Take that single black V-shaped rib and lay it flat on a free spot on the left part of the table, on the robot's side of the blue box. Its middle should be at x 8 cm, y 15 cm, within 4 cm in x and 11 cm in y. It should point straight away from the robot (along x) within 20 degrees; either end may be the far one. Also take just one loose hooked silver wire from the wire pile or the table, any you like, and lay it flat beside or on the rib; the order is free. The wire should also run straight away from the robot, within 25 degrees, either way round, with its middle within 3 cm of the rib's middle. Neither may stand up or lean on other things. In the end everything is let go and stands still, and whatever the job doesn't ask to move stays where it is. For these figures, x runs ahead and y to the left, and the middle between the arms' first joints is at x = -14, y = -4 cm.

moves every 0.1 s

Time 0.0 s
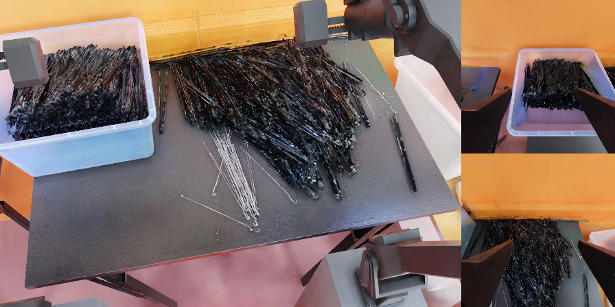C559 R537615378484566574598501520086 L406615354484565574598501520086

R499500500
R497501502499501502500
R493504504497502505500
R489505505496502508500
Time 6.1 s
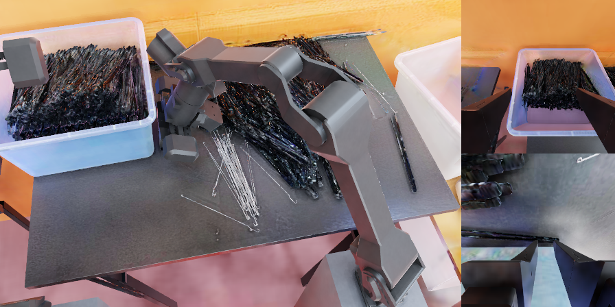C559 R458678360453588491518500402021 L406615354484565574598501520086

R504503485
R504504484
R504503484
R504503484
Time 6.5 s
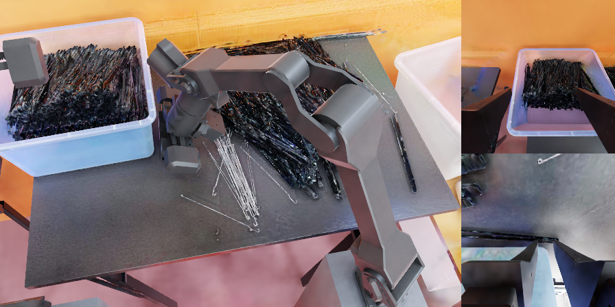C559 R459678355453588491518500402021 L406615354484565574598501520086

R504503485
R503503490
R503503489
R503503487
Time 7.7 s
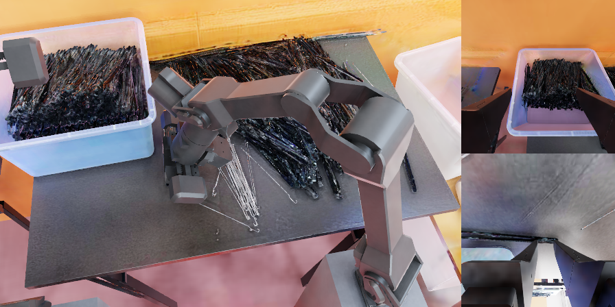C559 R463678340454588492518500402021 L406615354484565574598501520086

R504502485
R504503485
R504502485
R504503486
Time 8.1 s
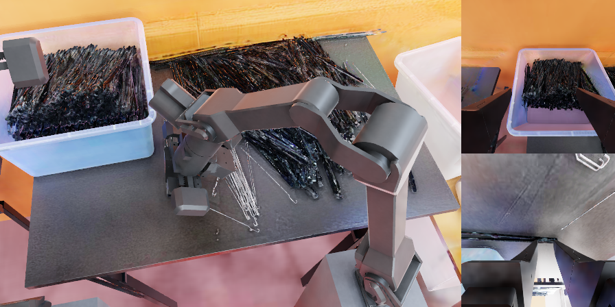C559 R464678334453588491519500402021 L406615354484565574598501520086

R504503488
R503502489
R503502493
R502497494
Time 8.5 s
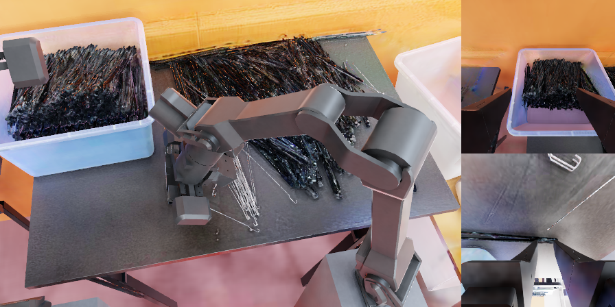C559 R465678330453588491519500402021 L406615354484565574598501520086

R502493495
R503490493
R502489491
R502489490
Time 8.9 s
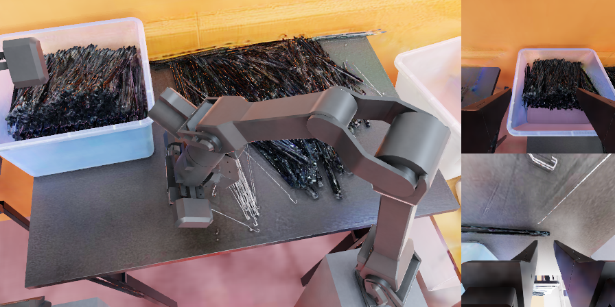C559 R466675327454588491519500402021 L406615354484565574598501520086

R502490490
R502494494
R501498498
hold
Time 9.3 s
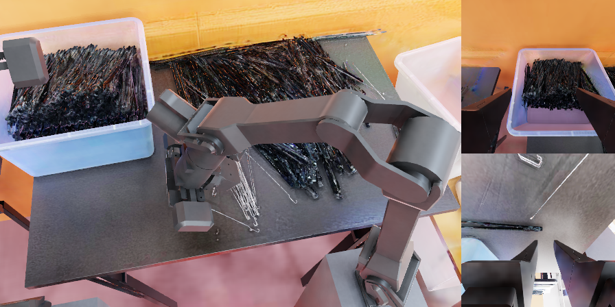C559 R466673325454589491519500402021 L406615354484565574598501520086

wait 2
R500501500501499500500
R500501500504496499500
R500502501508491497500
R500504501511487495500
R500504502514484493500
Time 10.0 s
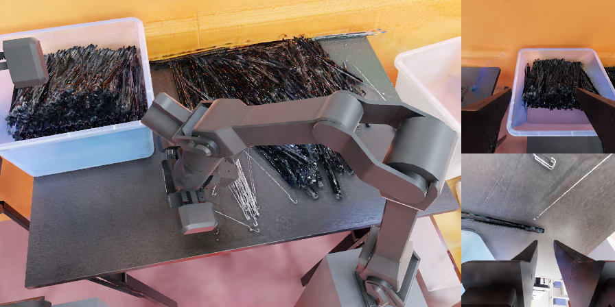C559 R466674326459591495532509406021 L406615354484565574598501520086

R500504501516480491500
R500504501518477489500
R500504501519474488500
R500503502520472487500
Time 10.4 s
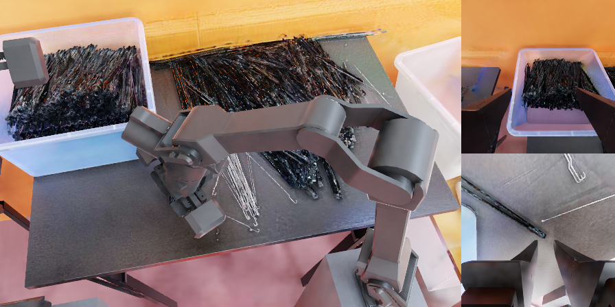C559 R466675326472596506563523426021 L406615354484565574598501520086

R500501503520471486500
R500499503519471485500
R500498502518471485500
R500497502517471485500
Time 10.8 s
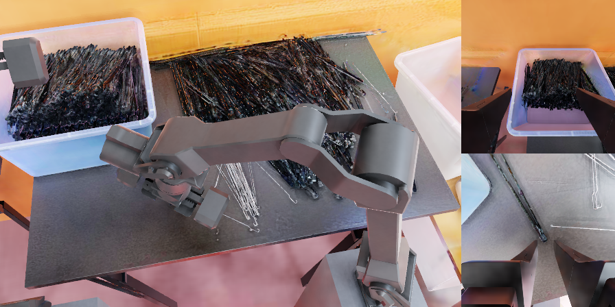C559 R467675327485596522591522465021 L406615354484565574598501520086

R500497502515473484500
R499496502513476485500
R499495501512479487500
R499496500509483489500
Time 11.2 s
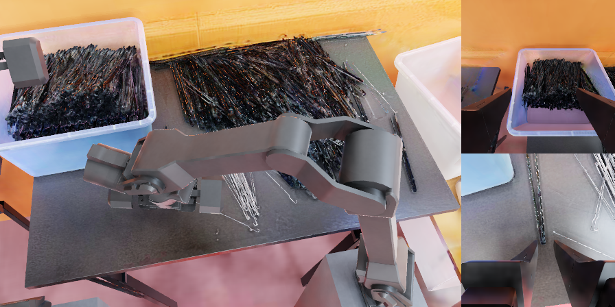C559 R467674327494593535600507500021 L406615354484565574598501520086

R499496501507488492500
R499497500504492495500
R499499501502497498500
hold
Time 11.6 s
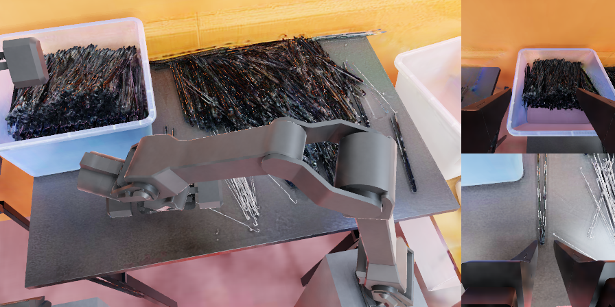C559 R466673327496592539600500510021 L406615354484565574598501520086

hold
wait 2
R498505503
R497509505
R497511506
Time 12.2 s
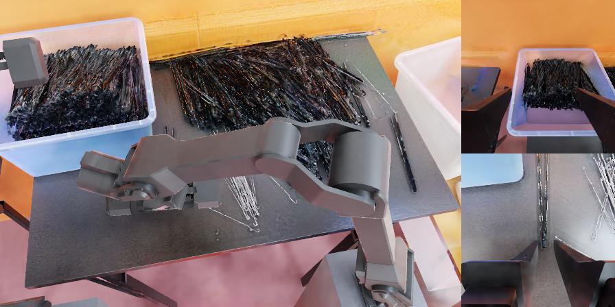C559 R466675329496592539600501509021 L406615354484565574598501520086

R498508505
R499508502
R499507500
R500506499
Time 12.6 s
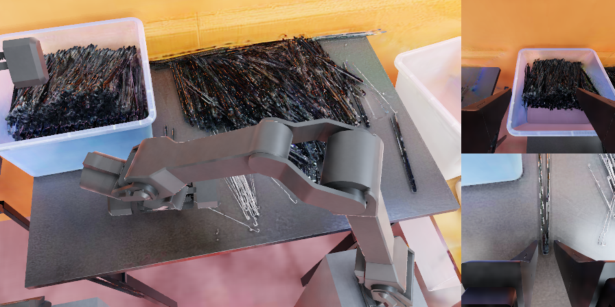C559 R465678330496592539600500509021 L406615354484565574598501520086

R500506499
R500505500
R500505500
R500503499500499500478
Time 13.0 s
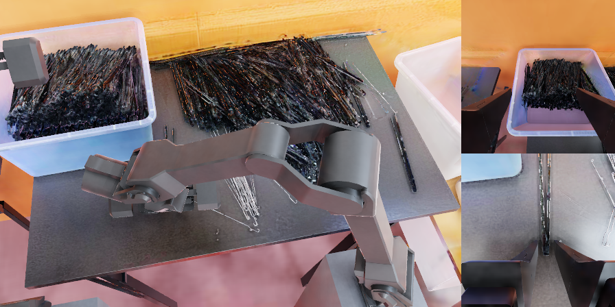C559 R465680330496592539600501509015 L406615354484565574598501520086

R500502499499499500478
R500501499500500499491
R500501499500500499493
R500501499499500500493
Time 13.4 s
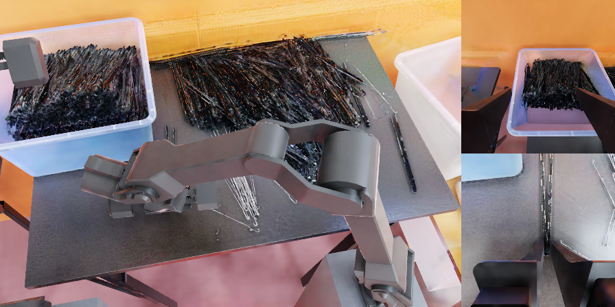C559 R465680330496592539600500510007 L406615354484565574598501520086

R500500499500500500493
R501495498
R501489498
R500485498
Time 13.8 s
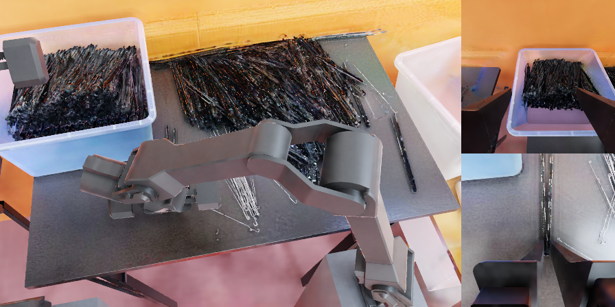C559 R465677329497592539600499510007 L406615354484565574598501520086

R500484498
R500487498
R500492500
R499497500
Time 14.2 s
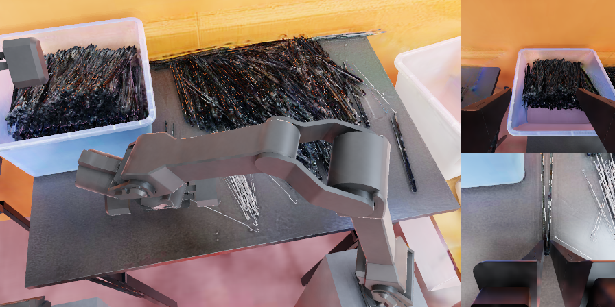C559 R465674329496592539600500510007 L406615354484565574598501520086

hold
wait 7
R498500497
R493500490499503500493
R488501479498508500494
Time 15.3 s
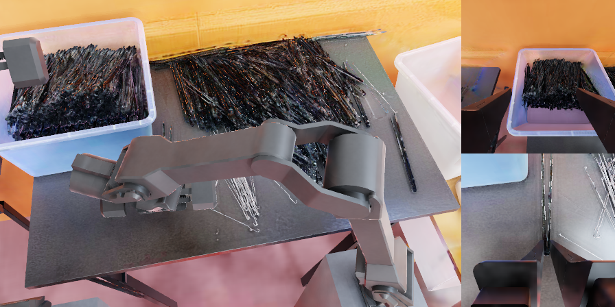C559 R463673326497592539600500507007 L406615354484565574598501520086

R485502470498511500493
R485502465498512500494
R486502464499512500494
R488502465500511500494
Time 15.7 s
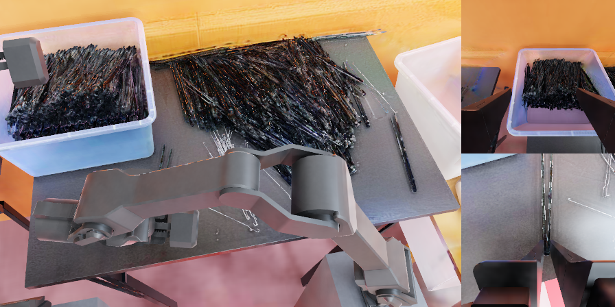C559 R458674312504592538600500490007 L406615354484565574598501520086

R491501471501509500494
R495501482501506500494
R499501494
hold
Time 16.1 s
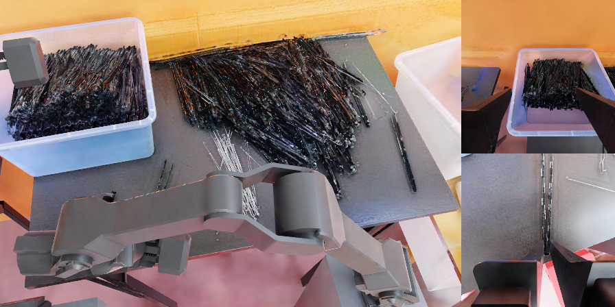C559 R456674306506592539599500483007 L406615354484565574598501520086

hold
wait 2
R495502497500494500493
R489503496500489500494
R489504495500489499494
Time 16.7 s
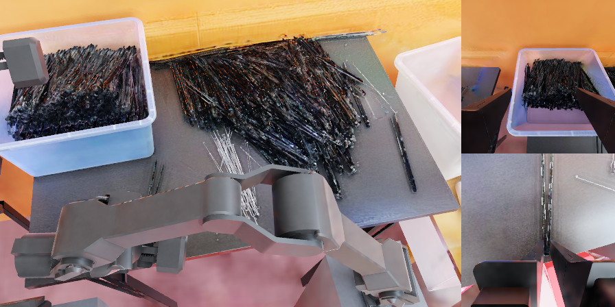C559 R454675305503592539600500492007 L406615354484565574598501520086

R489503496500490500494
R489503496500489500494
R489503496500489500494
R490503496501490500494
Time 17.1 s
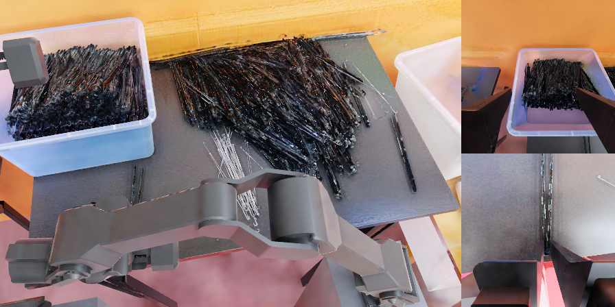C559 R449676304498592539600500507007 L406615354484565574598501520086

R490502496500491500494
R491502496500492500494
R493502497500493500494
R495502498500495500494
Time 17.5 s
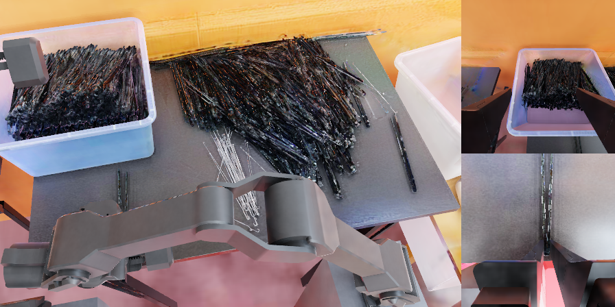C559 R446677303493592539599500517007 L406615354484565574598501520086

R498503499
R500505499
R501504499
R501503499
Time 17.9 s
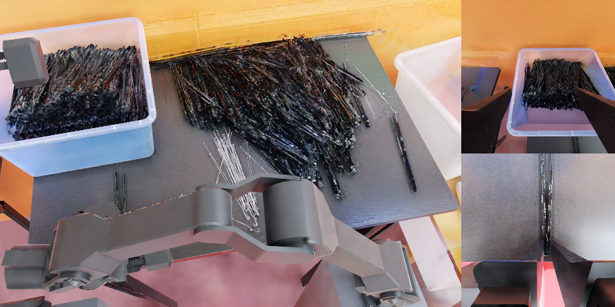C559 R446679302493592538598500519007 L406615354484565574598501520086

R500502500500500500514
R500501500500500500510
R501499500500500500509
R501499500500500500494
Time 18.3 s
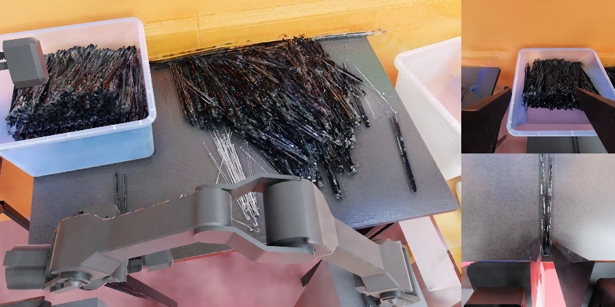C559 R446679302493592538598500519014 L406615354484565574598501520086

R501495500
R501492499
R500488499500500500507
R500486498500500500507
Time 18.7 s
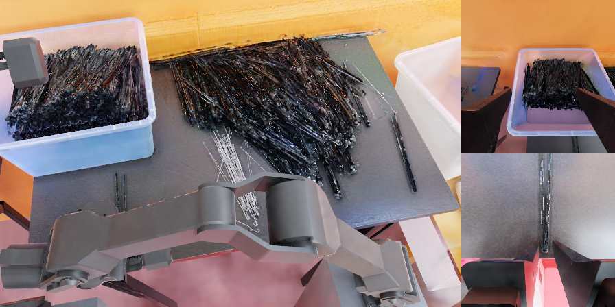C559 R446675302493592538598500519020 L406615354484565574598501520086

R500491499500500500505
R500496500
hold
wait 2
R501500501
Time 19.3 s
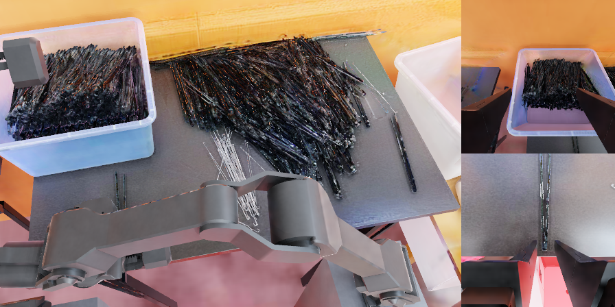C559 R446674302493592538598500519023 L406615354484565574598501520086

R503499503499498499500
R507498507498495498500
R511496511498493498500
R515496515498491498500
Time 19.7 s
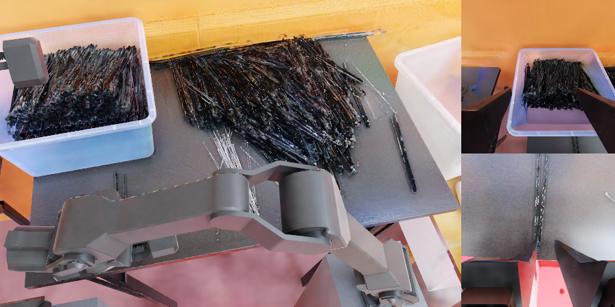C559 R449672305492593536597499525023 L406615354484565574598501520086

R518495516497489498500
R522495517496487498500
R525496518497485499500
R527496518498483500500
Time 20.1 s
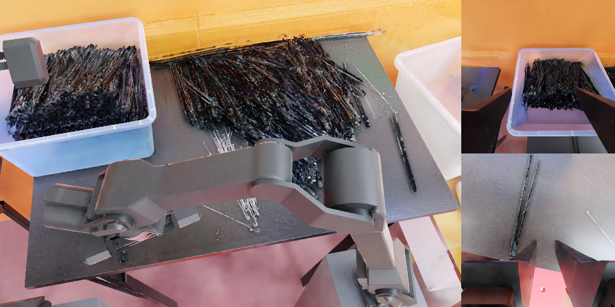C559 R458670312488595529590499543023 L406615354484565574598501520086

R529497517498483500500
R531498515498482501500
R532500514500482501500
R532502512501481501500
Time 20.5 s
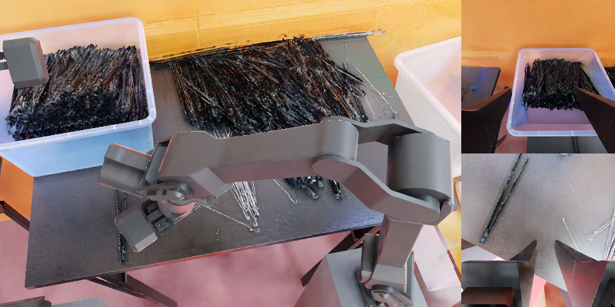C559 R470669319480595523577501564023 L406615354484565574598501520086

R532502509502482502500
R531503507502482503500
R528505505503483503500
R525506503503485502500
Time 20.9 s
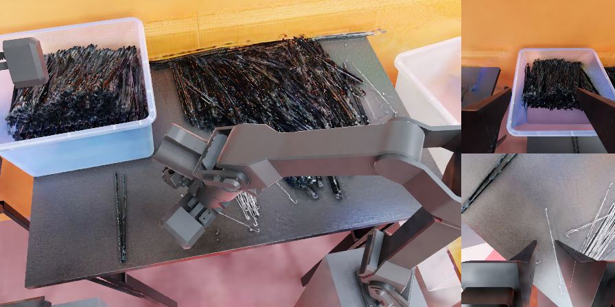C559 R482670322471594519559502581023 L406615354484565574598501520086

R523506502504486502500
R520505501504488502500
R515504500503491502500
R511503500502493502500
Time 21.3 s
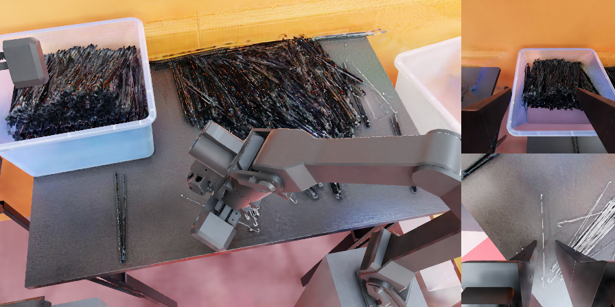C559 R489672322465592518546501589023 L406615354484565574598501520086

R507502500501496501500
R503501499
hold
hold
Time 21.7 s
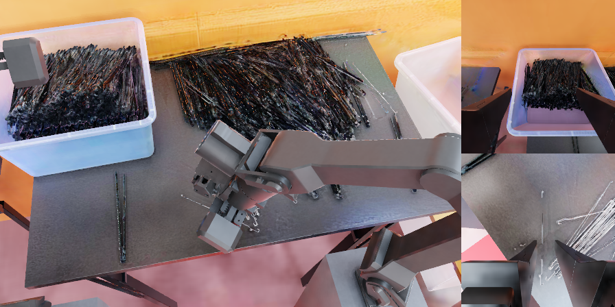C559 R490672322464592517544500590023 L406615354484565574598501520086

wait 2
R497505500500500501492
R494510501500500500492
R493513501
R494511501
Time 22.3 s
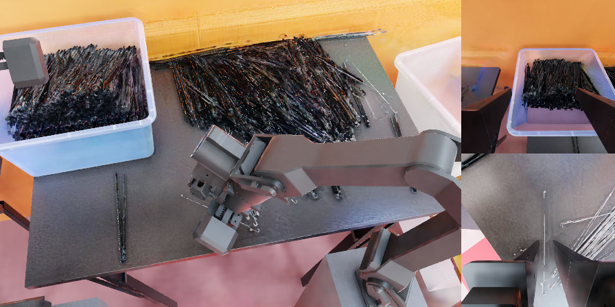C559 R488676322464592517544501590016 L406615354484565574598501520086

R497507501
R499506500
R500507500
R500507500
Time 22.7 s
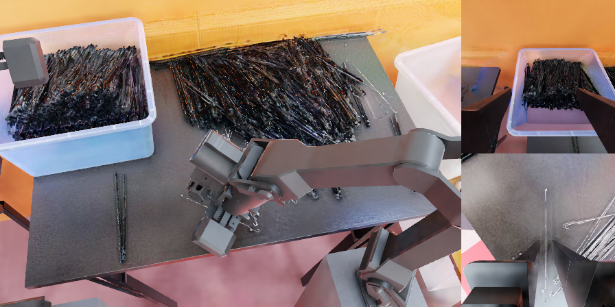C559 R488678322464592517544501590015 L406615354484565574598501520086

R500505500
R500505500
R500505500
R500503500500500500484
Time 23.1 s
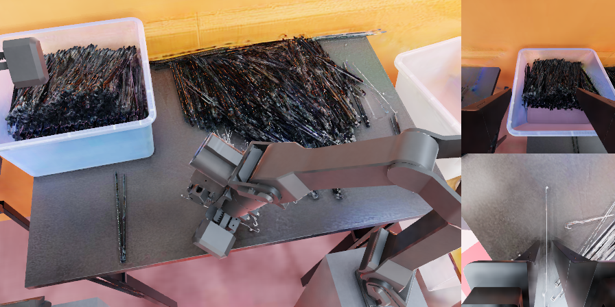C559 R488680322464592517543501590009 L406615354484565574598501520086

R501502500500500500484
R501502500
R500497502
R502499500
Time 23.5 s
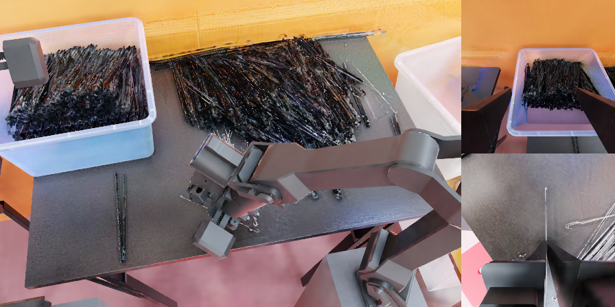C559 R488680322464592517544501590000 L406615354484565574598501520086

hold
R499495498
R498489495
R497486495
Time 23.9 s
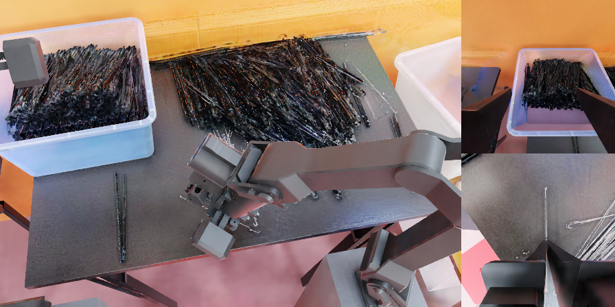C559 R487677321464592517544500590000 L406615354484565574598501520086

R498486495
R498488496
R499493498
R500498500
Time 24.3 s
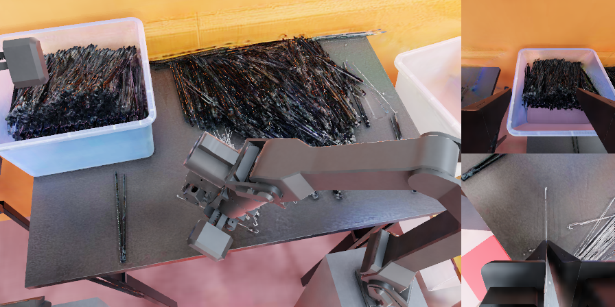C559 R487673319464592517544500590000 L406615354484565574598501520086

hold
hold
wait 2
R498500500499501500500
R494498502499504500500
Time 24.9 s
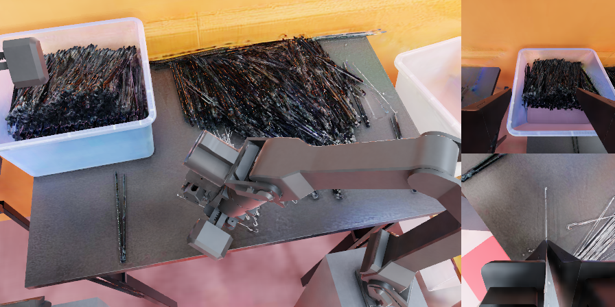C559 R486673320464592517545501589000 L406615354484565574598501520086

R489496504498508499500
R483494505497512498500
R478494507497515498500
R474494508497518498500
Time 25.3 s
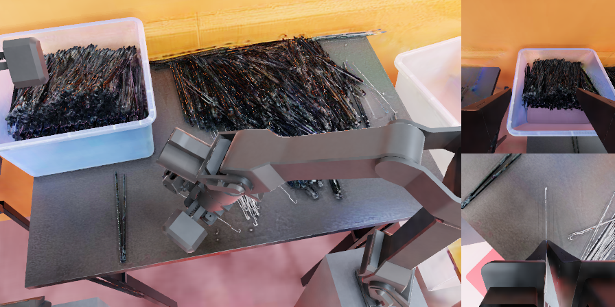C559 R479671322470593520560502580000 L406615354484565574598501520086

R471495507497520498500
R469497506498522498500
R467498505499522499500
R466500504500523499500
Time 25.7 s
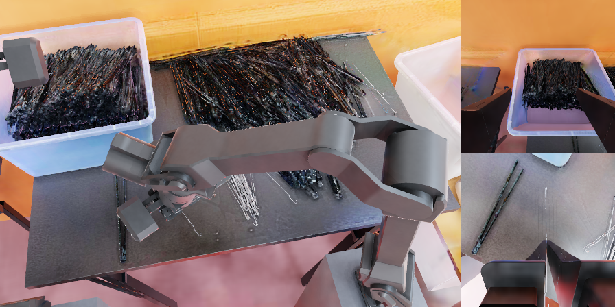C559 R466670324480594526581501559000 L406615354484565574598501520086

R467502503500523500500
R468504501501522500500
R470506499502520501500
R473506498503518501500
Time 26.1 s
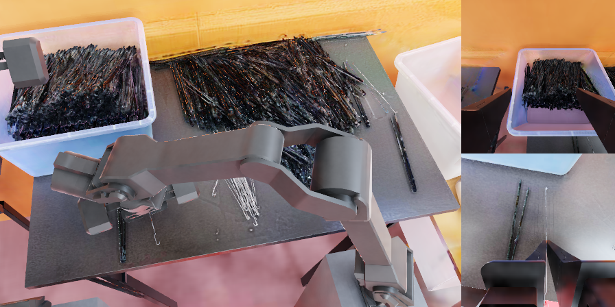C559 R454673323489594533594499533000 L406615354484565574598501520086

R477506498503516502500
R482505498502513502500
R487505498502509501500
R492503499501505501500
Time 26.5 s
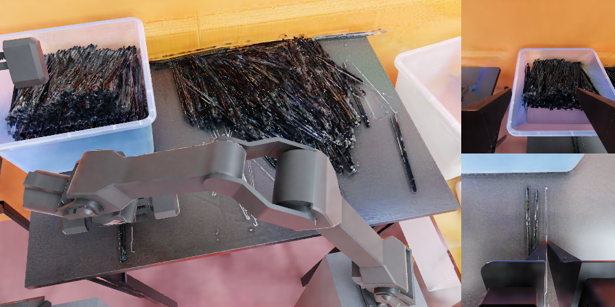C559 R447675322493592538598500517000 L406615354484565574598501520086

R497501500
hold
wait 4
R500503501
R500506501
